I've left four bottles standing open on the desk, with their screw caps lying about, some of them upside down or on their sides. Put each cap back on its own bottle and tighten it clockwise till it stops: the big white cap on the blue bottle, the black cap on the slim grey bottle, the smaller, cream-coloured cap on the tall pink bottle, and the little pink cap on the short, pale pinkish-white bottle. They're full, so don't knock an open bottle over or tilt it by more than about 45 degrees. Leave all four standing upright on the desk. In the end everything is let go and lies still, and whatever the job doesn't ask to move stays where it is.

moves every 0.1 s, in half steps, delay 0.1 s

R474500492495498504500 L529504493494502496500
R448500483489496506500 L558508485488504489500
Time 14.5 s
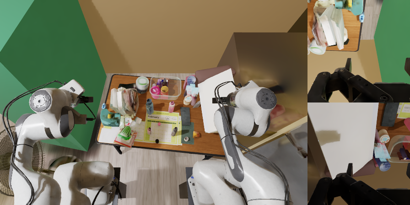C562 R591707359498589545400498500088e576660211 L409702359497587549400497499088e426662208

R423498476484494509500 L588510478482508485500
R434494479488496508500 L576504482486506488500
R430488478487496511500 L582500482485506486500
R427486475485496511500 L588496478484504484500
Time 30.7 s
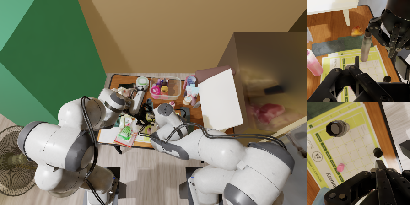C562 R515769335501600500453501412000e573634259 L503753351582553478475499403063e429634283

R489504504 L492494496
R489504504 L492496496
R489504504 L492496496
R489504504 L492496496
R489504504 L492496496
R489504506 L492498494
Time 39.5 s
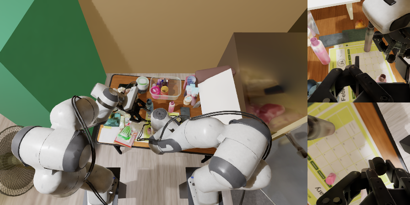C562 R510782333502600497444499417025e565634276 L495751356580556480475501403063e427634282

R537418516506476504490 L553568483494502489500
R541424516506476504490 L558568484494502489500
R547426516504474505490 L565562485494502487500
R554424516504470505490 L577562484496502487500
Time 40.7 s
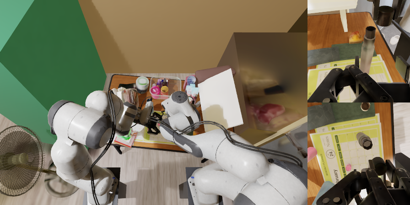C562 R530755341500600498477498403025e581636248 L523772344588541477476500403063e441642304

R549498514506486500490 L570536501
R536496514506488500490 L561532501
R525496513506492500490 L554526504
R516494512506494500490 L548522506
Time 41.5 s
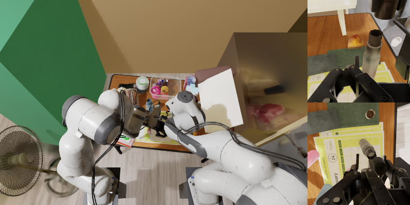C562 R535755341501600498482498402025e583637246 L533777342589540477475500403063e447646309

R509496508 L535516505
R504498505 L532514507
R499502504 L526512508
R497504505 L522510510
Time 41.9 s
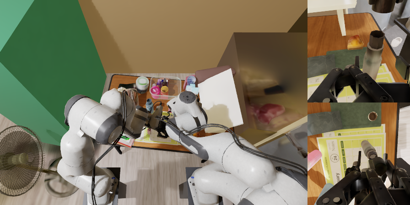C562 R537754342500600500484500401025e583638244 L536778342589540477475500403063e448647310

R497504503 L520510508
R497502503 L520508508
R496502501 L517508507
R496502501 L510506505
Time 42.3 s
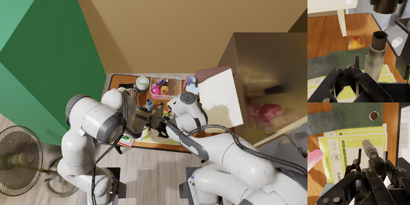C562 R537754342500600501484501401025e583638244 L537778342589540477475500403063e449648311

L506504504
hold
hold
L496496501
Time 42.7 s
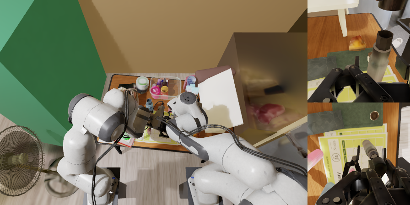C562 R537754342500600501484501401025e583638244 L538779343589539477474500403063e449649312

L496496499
L496496499
L496496499
L497496499
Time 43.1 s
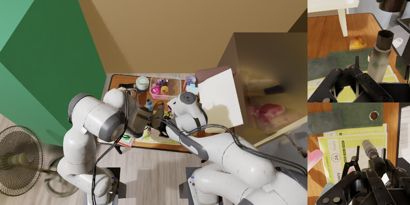C562 R537755342500600501484501401025e583638244 L538779343589539477475500403063e449649312

R496498501 L497496499
R496496501 L497496497
R496496501 L497496497
L497496497
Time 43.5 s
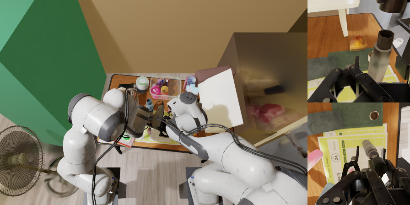C562 R537755342500600501484501401025e583638244 L538779343589539477475500403063e449649312

L497496497
L497496497
L497498497
L497498497
L497498497
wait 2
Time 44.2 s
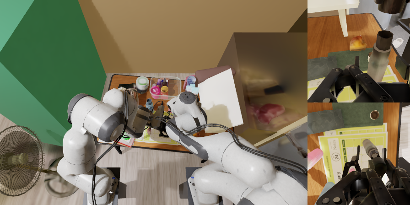C562 R536755342500600501484501401025e583638245 L538779343589539477475500403063e449648312

hold
hold
hold
L502500499498500501460
L502500499498500501460
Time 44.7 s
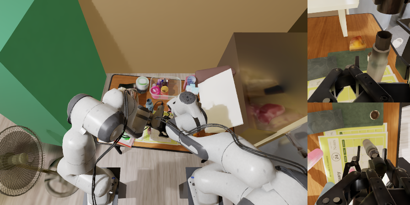C562 R536755342500600501484501401025e583638245 L538779343589539477475500403060e449648312

L502500499498500501460
L502500499498500501460
L502500499498500501460
L500500500498500501468
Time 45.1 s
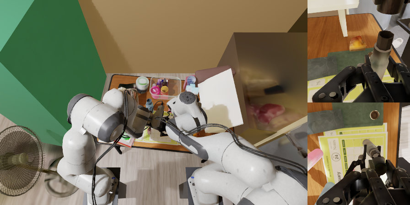C562 R536755342500600501484501401025e583638245 L538779343589539477475500403031e449648312

L500502500498500501470
L500502500498500501470
L500502500498500501470
hold
hold
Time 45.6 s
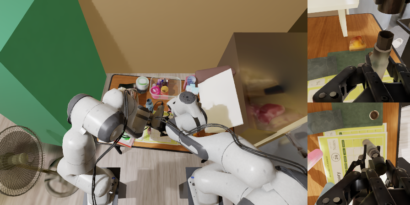C562 R536755342500600501484501401025e583638245 L538779343589539477475500403030e449648312

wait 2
R500518500
R501536502
R501542502
R501546504
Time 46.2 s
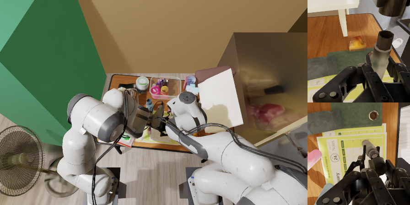C562 R536756342500600500484500401025e583637246 L538779343589539477475499403030e449648312

R499544504
R499542504
R499540504
R499536504
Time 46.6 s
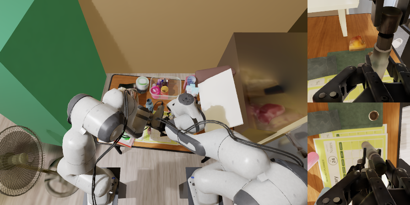C562 R537761342501600499484499401025e581636250 L538779343589539477475500403030e449648312

R499534504
R499528504
R501528504
R501526504
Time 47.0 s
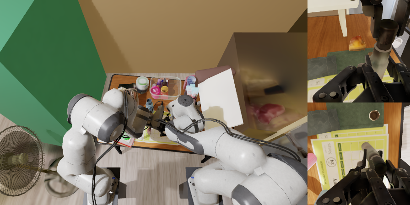C562 R536764342501600498484498401025e580635253 L538779343589539477475499403030e449648312

R501526504
R501520504
R501516504
R501516504
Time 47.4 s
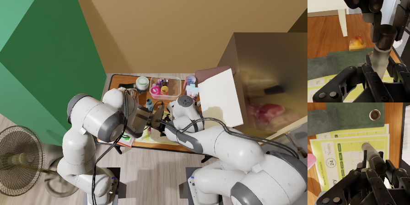C562 R536766342500600498484498401025e580635254 L538779343589539477475499403030e449648312

R501516504
R501516504
R501516502
R503516501
R503516501
R503516501
R503516501
R503516501
R503516501
R503516501
R503516501502526499490
R503516501504550499490
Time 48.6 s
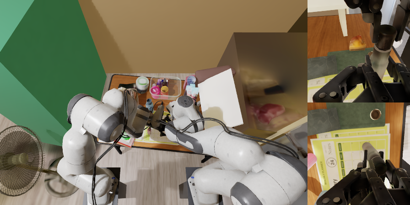C562 R536766342500600499481499402025e579635254 L538779343589540477475499403030e449648312

R503516501504568499490
R503516501502578499490
R503516501503582501490
R504516501501584502490 L503502497
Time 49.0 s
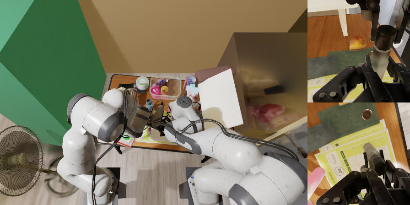C562 R536766342501600500453501412025e578635253 L538779343589540477475499403030e449648312

R504516499501586502490 L503502497
R504516499501586502490 L503502497
R504516499501562502490 L503502497
R506516498501536502490 L503502497
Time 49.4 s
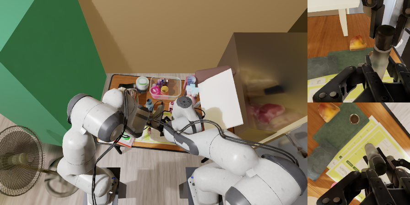C562 R536766343501600500419501442025e575635252 L538779343589540477475499403030e449648312

R506516498499518503490 L503502497
R506514498499510503490 L503502497
R506514498 L503502495
R504514499 L503502495
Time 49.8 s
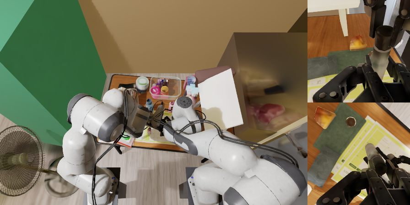C562 R536766343501600500415501447025e575635252 L538779343589539477475499403030e449648312

R504514499 L503502495
R504514499 L503502495
R504514499 L501502496
R504514499 L501502496
R504514499 L501502496
R504514499 L501502496
R504514499 L501502496
R504514499501526502490 L501502496
R504514499501550502490 L501502496
R504514499501570502490 L501502496
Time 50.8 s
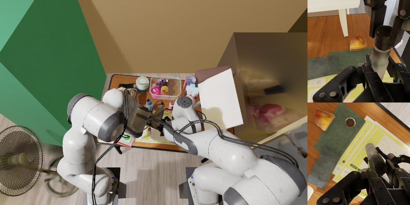C562 R536766343501600500412501453025e574635252 L538779343589539477475499403030e449648312

R503512497501578502490 L501502496
R504512499501582502490 L501502496
R504510499501584502490 L501502496
R504508499500584500490 L501502496
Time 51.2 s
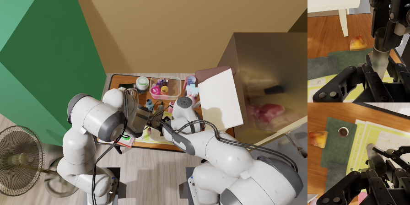C562 R536767343501600500400501494025e571636250 L538779343589539477475499403030e449648312

R504506499500584500490 L501502496
R504506499500560500490 L501502496
R506506498499536503490 L501502496
R506506498499518503490 L501502496
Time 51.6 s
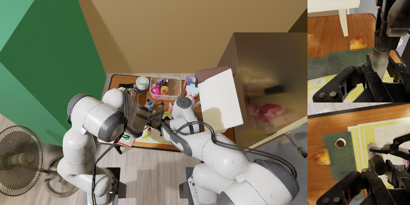C562 R536767343501600500403501526025e569636249 L538779343589539477475499403030e449648312

R506506498499510503490 L501502496
R506506498498508501490 L501502496
R506506498 L501502496
R506506498 L501502496
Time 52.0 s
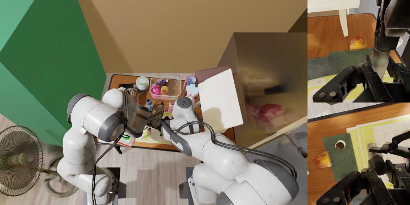C562 R536767343501600500404501529025e569637249 L538779343589539477475499403030e449648312

R506506498 L501502496
R504506499 L501502496
R503506497 L501502496
R503506497 L501502496
R504506499 L501502496
R504506499 L501502496
R504506499499526503490 L501502496
R504506499499552503490 L501502496
R504506499501570502490 L501502496
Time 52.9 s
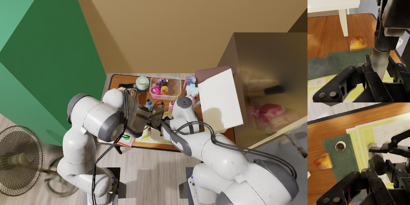C562 R536767343500600500408500538025e568637248 L538779343589539477475499403030e449648312

R503506497500578500490 L501502496
R503506497500582500490 L501502496
R505506496498584501490 L501502496
R506506498499586503490 L501502496
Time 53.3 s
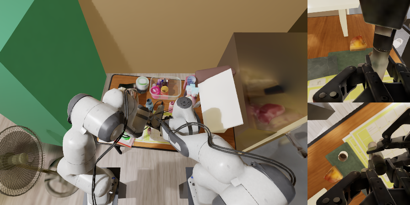C562 R536767343501600500426500567025e566638247 L538779343589539477475500403030e449648312

R504506499499586503490 L501502496
R504506499499562503490 L501502496
R504506499498538501490 L499502496
R504506499499522503490 L499502496
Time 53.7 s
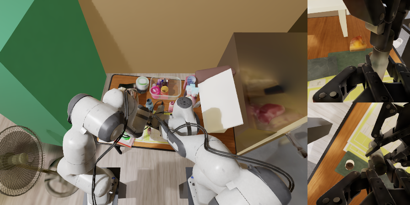C562 R536767343501600500453500588025e563638245 L538779343589539477474500403030e449648312

R502506499499516503490 L499502496
R502506499499512503490 L499502496
R502506499499510503490 L499502496
R502506499499510503490 L499502496
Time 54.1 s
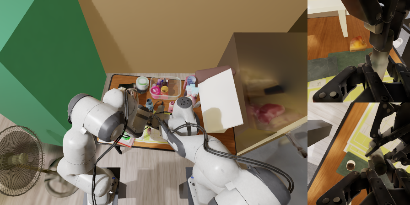C562 R536767343501600500457500590025e563639245 L538779343589539477474501403030e449648312

R502506499499510503490 L499502496
R502506499499510503490 L499502496
R501506497499508503490 L499502496
R501506497499508503490 L499502496
R501506497499508503490 L499502496
R501506497499508503490 L499502496
R501506497499522503490 L499502496
R501506497499536503490 L499502496
R501506497499534503490 L499502496
R501506497499526503490 L497502497
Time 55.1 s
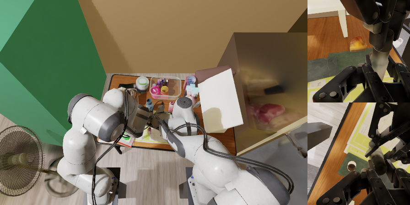C562 R536767343501600500465500594025e563639245 L538779343589539477474501403030e449649312

R501506497499518503490 L497502497
R501506497499512503490 L497502497
R501506497499512503490 L497502497
R501506497499510503490 L497502497
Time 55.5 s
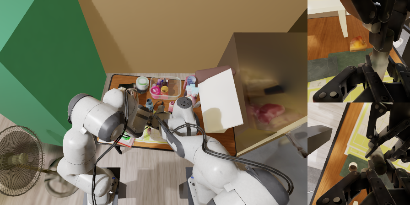C562 R536767343501600501468500595025e562639244 L538779343589539477474501403030e449649312

R501506497499510503490 L497502497
R501506497499510503490 L497502497
R501506497499510503490 L497502497
R501506497499510503490 L497502497
R501506497499510503490 L497502497
R501506497499510503490 L497502497
R501506497499510503490 L497502497
R501506497499510503522 L497502497
R501506497499508503522 L497502497
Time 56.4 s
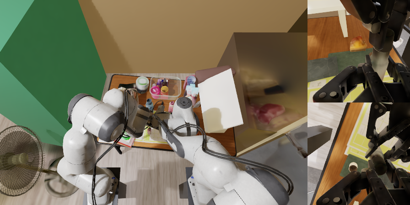C562 R536767343501600501468500595025e562639244 L538779343589539476474501403029e449649312

R501506497499508503522 L497502497
R504506499499506503514 L497502497
R504504501498504501505 L494502502
R504502501 L494502502
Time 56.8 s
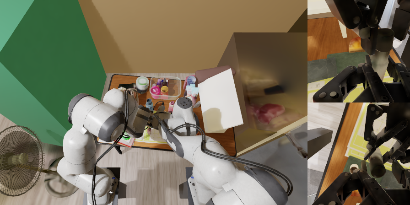C562 R536768343500600500472500596047e561639245 L539779342589539476473501404029e449649312

L494502502
L494502502
L494502502
L494502502
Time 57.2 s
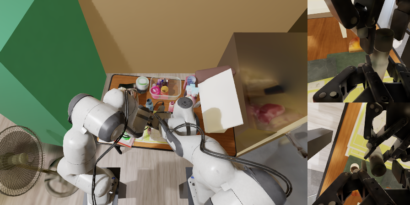C562 R537768343500600500473500596047e561639245 L539779342589539476474500404029e449649312

L494502502
L494502502
R498468501 L494502502500498500527
R498438501 L494502502500498500527
R501430502 L494502502500498500527
R501414508504482501493 L498496507502498499519
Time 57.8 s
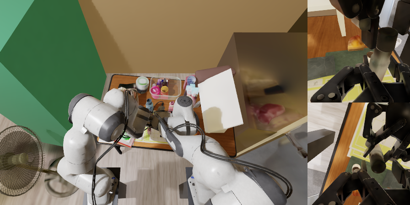C562 R536765342500600498473502596047e561640243 L538780341589539476474499403041e449649313

R498406507506468498493 L502486514504498499510
R489424510506456498495 L476468523
R480446515505452496500 L450456529
R483470512503460495500 L443456527
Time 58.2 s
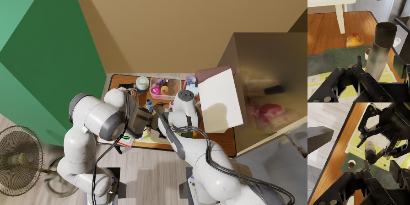C562 R533753344498600499456500590040e562642237 L536781343589540477475499403056e448649312

R474500517501460496500 L424456518502492499508
R465520522499456496500 L413456511499484503508
R468526523499462496500 L426462499497484503506
R458542532501462497500 L420468499497476505500
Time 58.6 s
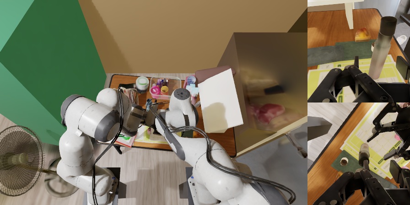C562 R528753345499600499440500580040e563641240 L525778348589542483481500402065e444645309

R452554539501458497500 L416474500500468506500
R455552537501462497500 L423480502500468506500
R455558537501460497500 L416486500502466506500
R455560544502460499500 L410492500503464503500
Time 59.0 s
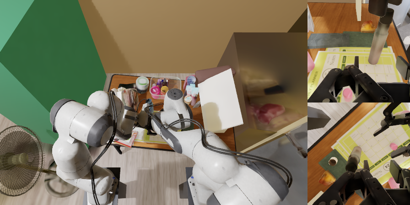C562 R522760348500600499426501568040e563637252 L515777349589546495496497400065e439641303

R460556544502462499500 L411496499505464503500
R462560546502460499500 L409504491506462500500
R463562548502456499500 L408508488508458498500
R468554544503460501500 L420506488508464498500
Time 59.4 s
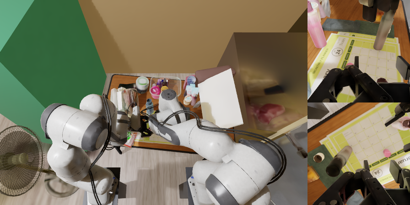C562 R518766352501600499416501554040e563635264 L503779349587548510513497401065e436639299

R468560544501456502500 L424508480508460493500
R469564546501452502500 L428510479511456488500
R470574545501450502500 L455524485511464488500
R471580541499452504500 L480536492510474491500
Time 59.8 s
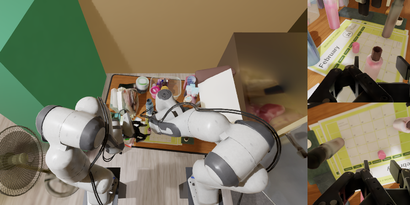C562 R516774357502600500406502535040e564635280 L492784346584546529533498406065e434639299

R474570531500462506500 L501536504508486493500
R478564524500476506500 L518530515507492496500
R483556518502486506500 L526524521507496496500
R486548515503492503500 L531516526505498496500
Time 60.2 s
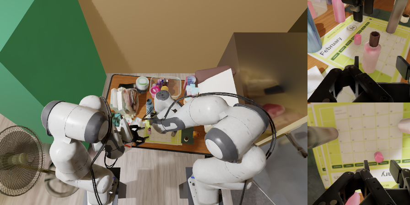C562 R514784360501600498402502518040e567637296 L491789344582544537542498409065e436642306

R485542511 L533512523506500498500
R483536507 L531510519506502498500
R483532506 L528508516506502498500
R483528506 L528508514506502498500
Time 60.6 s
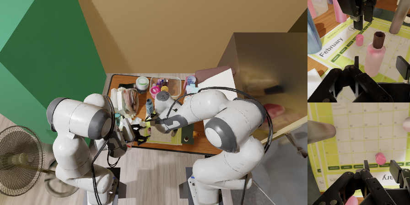C562 R514789361501600498401502517040e568640303 L493790346582543537542498409065e437644309

R485528505 L526506515506500498500
R485528505 L526506515506500498500
R487524504 L523504512506500498500
R487518504 L520502510506502498500
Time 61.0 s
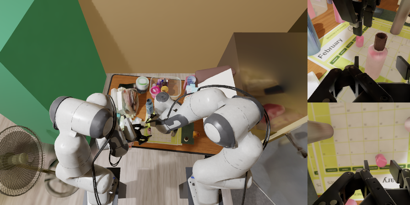C562 R514792362501600498401502517040e568641307 L495791347582543537542498409065e438645311

R487512504 L516502510506502498500
R487508504 L513500508506502498500
R488506502 L513498508506500498500
R489506499 L513498506506500498500
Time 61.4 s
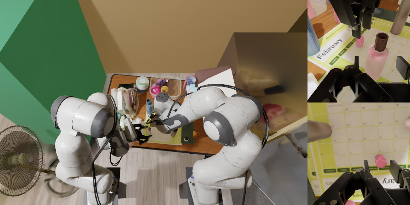C562 R513793362501600499401501517040e568642308 L496792348582543537542498409065e439645311

R493504498 L513498506
L509500503
L505500503
hold
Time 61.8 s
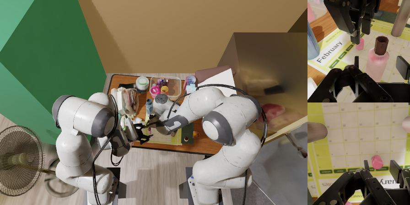C562 R512794362500600500401500516040e568642309 L497792348583542538542500409065e439646312

hold
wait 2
R502508499
R501516502
R501516502
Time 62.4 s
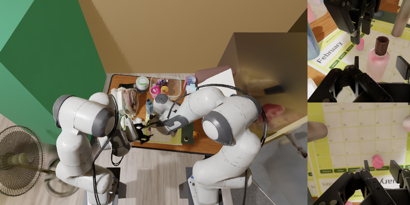C562 R512794362501600500401500516040e568642309 L498792348583542538542500409065e440646312

R498518501
R496520501
R496516501
R494516502
